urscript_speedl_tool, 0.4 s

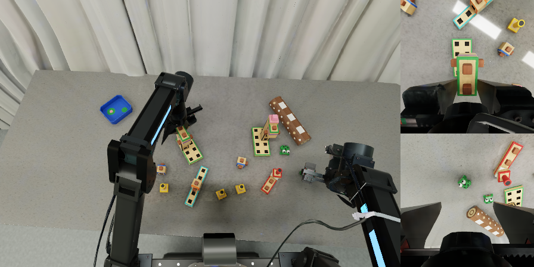R 361 743 195, 8 96 28, -95 -1 31, 79. L -83 758 377, 2 100 -4, -88 0 -47, 31. Camera 936, -2 90 43, 100 2 0

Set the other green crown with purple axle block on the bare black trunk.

speedl(in_tool([0.000, 0.000, 0.000, 0.00, 0.00, 0.00]), a=5) # right
rq_move(15) # right
speedl(in_tool([-0.001, 0.002, 0.007, 0.00, 0.00, 0.00]), a=5) # left
rq_move(255) # left
